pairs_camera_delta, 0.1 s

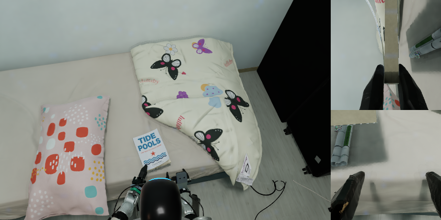R 53 325 1216, -25 -60 76, 97 -14 21, 77. L -98 288 1156, 34 -74 57, -7 59 80, 15. Camera 1248, 0 -49 -87

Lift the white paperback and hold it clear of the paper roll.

L: position x=+0 y=-7 z=-5 rotation rx=+1.5 ry=+0.5 rz=-0.9 grip=-15
